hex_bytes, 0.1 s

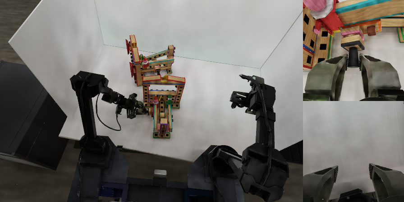R 418 742 388, 7 98 19, 92 1 -40, 55. L -34 941 473, 71 71 -2, -3 0 -100, 18. Camera 996, 1 87 50, 100 -1 0

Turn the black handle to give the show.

8068027FC8008008002DE7E9815815803808801FFF
